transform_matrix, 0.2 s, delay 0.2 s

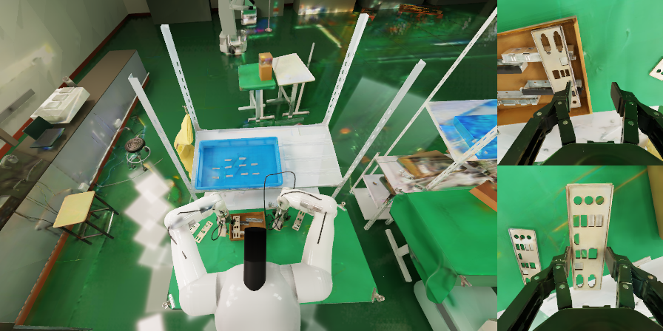R 443 -223 73, 12 -7 -99, 49 87 0, 46. L 432 138 100, 12 -2 -99, 19 98 0, 53. Camera -98 9 1373, 62 -3 -78, -9 -99 -3
right matrix: -0.862 0.492 0.122 0.443 0.487 0.870 -0.069 -0.223 -0.141 0.000 -0.990 0.073; gripper: 0.046
left matrix: -0.973 0.193 0.124 0.432 0.192 0.981 -0.021 0.138 -0.126 0.004 -0.992 0.100; gripper: 0.053

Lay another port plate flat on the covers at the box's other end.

right matrix: -0.949 0.283 0.136 0.435 0.281 0.959 -0.035 -0.145 -0.140 0.005 -0.990 0.098; gripper: 0.000
left matrix: -0.908 0.404 0.113 0.426 0.400 0.915 -0.053 0.247 -0.124 -0.003 -0.992 0.090; gripper: 0.065
